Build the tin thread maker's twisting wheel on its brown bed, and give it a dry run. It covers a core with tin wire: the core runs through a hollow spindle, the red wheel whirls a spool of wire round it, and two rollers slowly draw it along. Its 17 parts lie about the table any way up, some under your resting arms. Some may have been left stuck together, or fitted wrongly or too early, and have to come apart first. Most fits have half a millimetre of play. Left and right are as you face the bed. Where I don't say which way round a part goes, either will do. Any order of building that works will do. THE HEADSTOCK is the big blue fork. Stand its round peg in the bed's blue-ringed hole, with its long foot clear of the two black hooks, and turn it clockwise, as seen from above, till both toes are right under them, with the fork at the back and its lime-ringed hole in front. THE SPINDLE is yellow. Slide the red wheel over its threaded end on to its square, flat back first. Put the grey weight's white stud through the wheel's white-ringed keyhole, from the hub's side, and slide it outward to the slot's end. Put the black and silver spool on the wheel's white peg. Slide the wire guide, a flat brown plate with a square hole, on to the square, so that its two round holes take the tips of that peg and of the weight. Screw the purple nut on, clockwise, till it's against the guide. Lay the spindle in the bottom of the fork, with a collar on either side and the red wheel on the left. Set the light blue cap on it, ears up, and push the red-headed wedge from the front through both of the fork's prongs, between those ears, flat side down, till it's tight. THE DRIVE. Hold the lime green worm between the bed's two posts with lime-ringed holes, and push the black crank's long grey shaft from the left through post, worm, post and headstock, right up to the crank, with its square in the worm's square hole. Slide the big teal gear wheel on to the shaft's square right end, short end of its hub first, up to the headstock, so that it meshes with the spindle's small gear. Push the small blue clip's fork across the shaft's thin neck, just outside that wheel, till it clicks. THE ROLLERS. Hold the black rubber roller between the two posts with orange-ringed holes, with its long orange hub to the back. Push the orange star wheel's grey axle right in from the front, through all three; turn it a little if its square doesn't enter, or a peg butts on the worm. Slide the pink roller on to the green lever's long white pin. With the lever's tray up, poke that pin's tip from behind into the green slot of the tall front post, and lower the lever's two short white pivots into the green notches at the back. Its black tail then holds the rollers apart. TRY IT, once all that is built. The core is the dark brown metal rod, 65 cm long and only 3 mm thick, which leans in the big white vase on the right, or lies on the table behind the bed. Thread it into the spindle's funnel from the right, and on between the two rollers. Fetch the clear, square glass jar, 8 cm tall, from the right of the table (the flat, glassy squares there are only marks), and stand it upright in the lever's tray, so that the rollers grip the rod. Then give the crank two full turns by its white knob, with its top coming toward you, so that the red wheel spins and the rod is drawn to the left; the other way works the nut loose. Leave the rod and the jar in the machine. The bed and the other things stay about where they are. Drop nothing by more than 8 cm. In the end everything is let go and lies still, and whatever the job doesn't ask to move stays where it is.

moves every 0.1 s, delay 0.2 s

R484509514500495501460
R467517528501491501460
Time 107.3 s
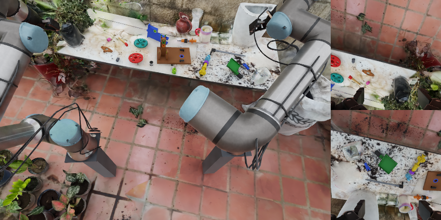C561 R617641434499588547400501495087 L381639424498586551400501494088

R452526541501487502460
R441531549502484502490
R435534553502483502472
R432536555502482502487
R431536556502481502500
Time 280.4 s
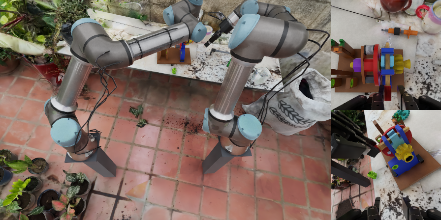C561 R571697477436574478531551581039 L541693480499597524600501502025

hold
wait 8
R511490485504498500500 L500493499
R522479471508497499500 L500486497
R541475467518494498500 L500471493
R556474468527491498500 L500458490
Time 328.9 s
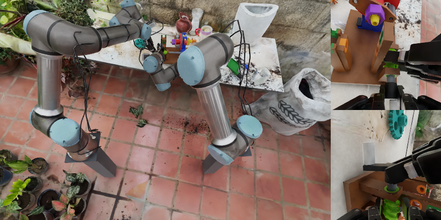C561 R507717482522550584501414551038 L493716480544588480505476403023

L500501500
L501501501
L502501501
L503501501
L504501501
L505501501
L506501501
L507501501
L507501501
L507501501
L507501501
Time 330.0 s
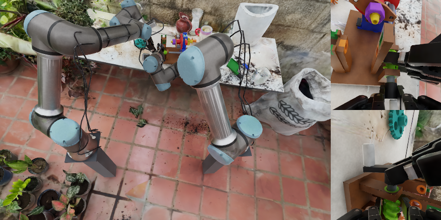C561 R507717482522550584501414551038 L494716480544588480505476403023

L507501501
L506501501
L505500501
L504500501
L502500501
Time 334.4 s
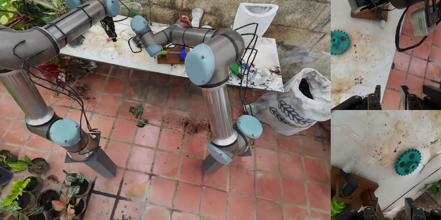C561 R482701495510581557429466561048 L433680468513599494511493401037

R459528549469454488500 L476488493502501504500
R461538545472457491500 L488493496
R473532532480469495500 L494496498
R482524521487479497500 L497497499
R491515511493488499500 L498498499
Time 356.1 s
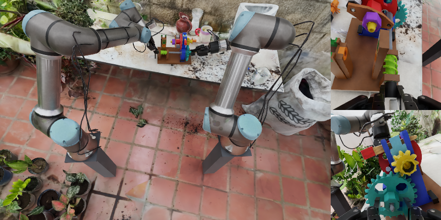C561 R553717482403522488497539592040 L496715480548586485504481402023

R560459461500499499500
R562457453500499498500
R565459451499500492500
R568462450498500486500
R572466452496502479500
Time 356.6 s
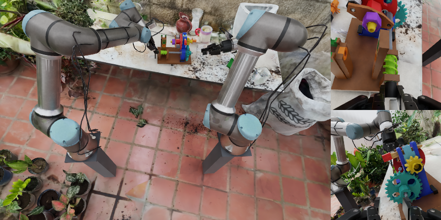C561 R571707473403523488497539592040 L496715480548586485504481402023

R576470454495503475500
R580476458494506471500
R583480461494509469500
R587485465494513466500
R589490468494517464500
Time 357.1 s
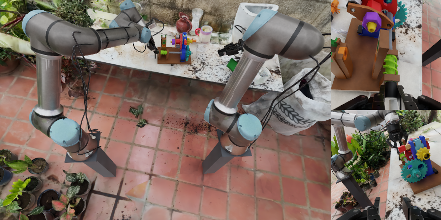C561 R594697459411544489510542590040 L496715480548586485504481402023

R591496474493522462500
R593501478493526460500
R591508485494532459500
R589513491495536459500
R582520499497540460500
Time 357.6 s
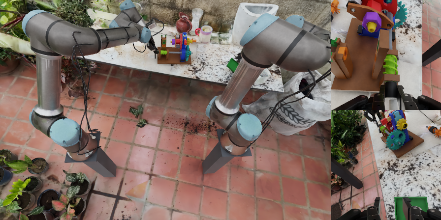C561 R621696451434575501544538582040 L496715480548586485504481402023

R575525506499543461500
R564533516501542465500
R555539524503540468500
R540549535503530477500
R526556545503519485500
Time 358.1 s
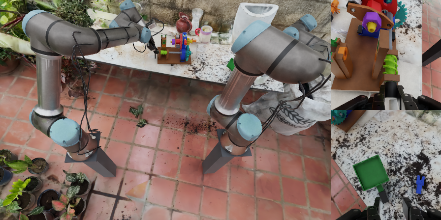C561 R644704453473595518583513554040 L496715480548586485504481402023

R514546537502511492500
R507533527501505496500
R502520515
R500511508
R499505504
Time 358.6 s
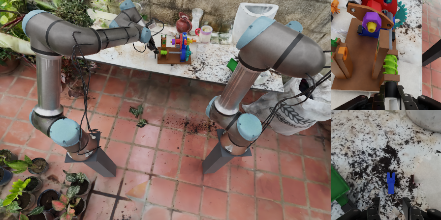C561 R650717463489596524592501539040 L496715480548586485504481402023

R499503502
hold
hold
hold
hold
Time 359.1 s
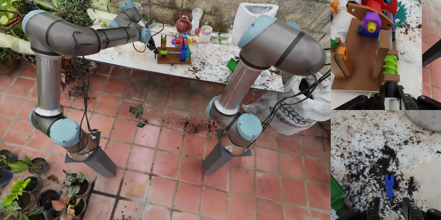C561 R650719464489596524592500539040 L496715480548586485504481402023

hold
R499510502499500500494
R498522504499500500494
R497531507499500500494
R497537508
R497537508
R496536508
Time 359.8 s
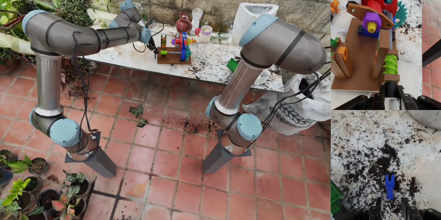C561 R650724465489597523592501539034 L496715480548586485504481402023

R497529507
R497523505
R498515503
R499509502
R500505501500500500465
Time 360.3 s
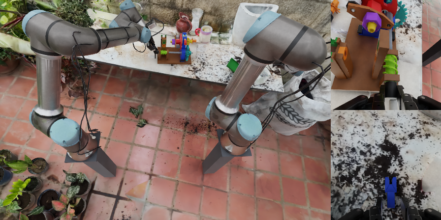C561 R649733467489597523592501539034 L496715480548586485504481402023

R500503501500500500465
R500502500500500500465
hold
R500501500500500500479
R500500500500500500486
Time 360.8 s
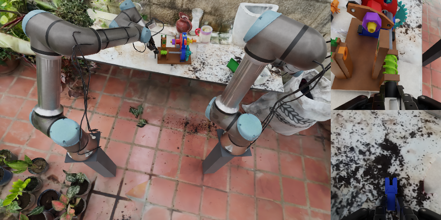C561 R649734468489597523592501539013 L496715480548586485504481402023

R500500500499500500486
R500500500499500500486
hold
hold
hold
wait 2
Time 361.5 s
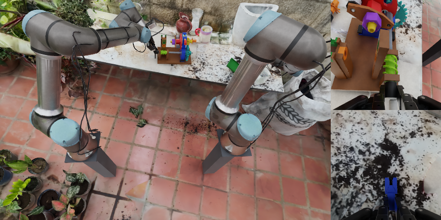C561 R649734468490597523592501539013 L496715480548586485504481402023

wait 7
R500487500
R500475500
R492455501500500501490
R484437503500501502490
R468429504496508513490
R455425506493515524490
R441429507487522534490
R431433509483527540490
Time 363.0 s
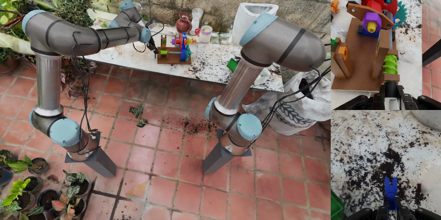C561 R644719468484597521593507536013 L496715480548586485504481402023

R422440510478529542490
R417446510474530542490
R412455511470531541490
R410462511467530539490
R408469512464530537490
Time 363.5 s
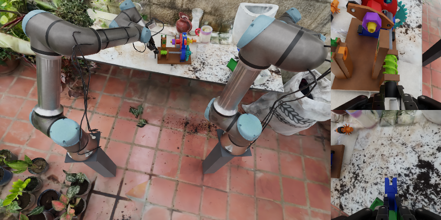C561 R622701471450586511587550503013 L496715480548586485504481402023

R408474512461529535490
R409480513459528533490
R410485513457527532490
R414491512455526530490
R416495512453525529490
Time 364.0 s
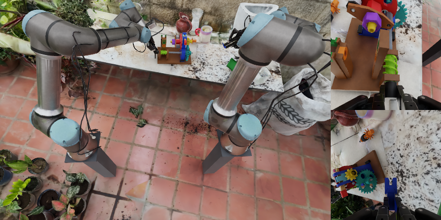C561 R594694474423564501557569456013 L496715480548586485504481402023

R422499511451524527490
R426503511450523526490
R433507510449522524490
R439510509448521523490
R446519508458516518490
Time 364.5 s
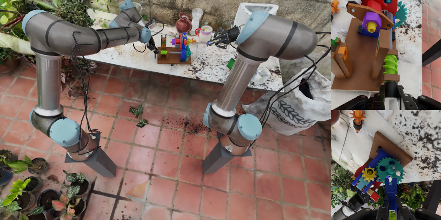C561 R570693478408538498522548415013 L496715480548586485504481402023

R452526508468512513490
R465530507480507508490
R477531506489504505490
R487523504494502503490
R494515503497501501490
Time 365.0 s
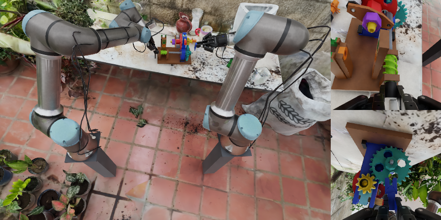C561 R555700480403523500504516401013 L496715480548586485504481402023

R497508502
R499504501
hold
hold
hold
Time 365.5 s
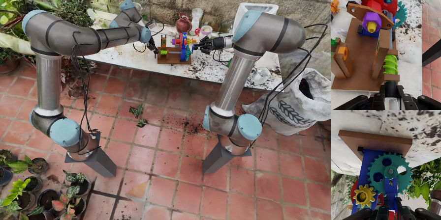C561 R554704480403522500503513401013 L496715480548586485504481402023

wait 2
R500500500
R499501500501500501490
R499502500
R499503500
R499504499501501501490
R499504499
R500504499
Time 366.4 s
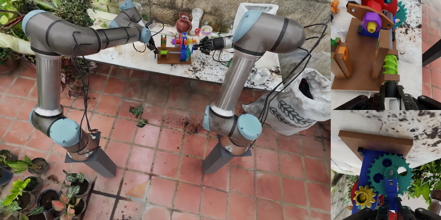C561 R553704480402522500503514401013 L496715480548586485504481402023

R500504500
R500503500
R501504501
R501504501
R501503501
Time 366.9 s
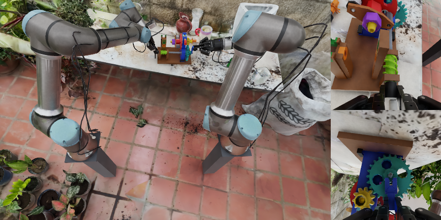C561 R553706480402521501502514401013 L496715480548586485504481402023

R501503501
R500503501
R500504501
R500504501
R500504500
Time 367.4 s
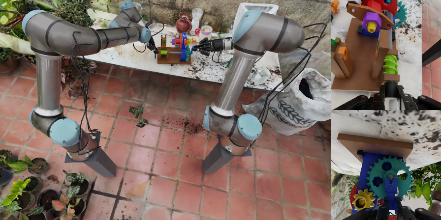C561 R553707481402521501502514401013 L496715480548586485504481402023

R500504500
R500504500
R500504500
R500504500
R500503500
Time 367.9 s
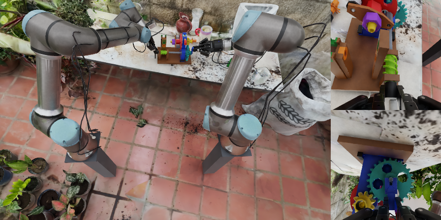C561 R553708481402521501502514401013 L496715480548586485504481402023

R500503500
R500503501
R500503501
R500503501
R500503500
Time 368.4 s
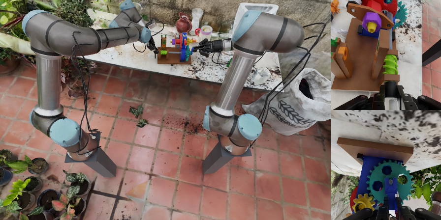C561 R553709481402521501502514401013 L496715480548586485504481402023

R500502500
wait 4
R500501500
R500502500
hold
hold
R500500500
hold
R500499500
R500498499
R500497499
R501496499
R501496499
R501496499
R501496499
